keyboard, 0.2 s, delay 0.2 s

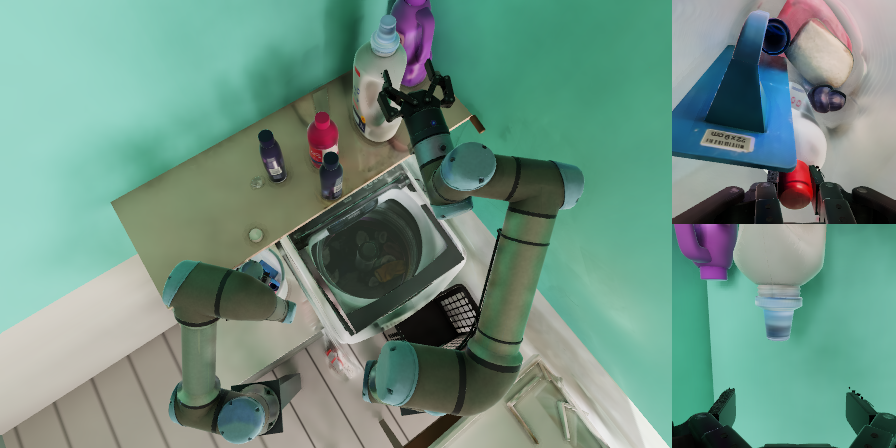R 144 633 556, -27 -14 95, -96 0 -27, 88. L -381 1539 290, -32 94 11, -33 0 -94, 27. Camera 1750, 0 95 32, 100 0 0

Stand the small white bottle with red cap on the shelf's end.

R> x1 L> a2 r11 w1 x18
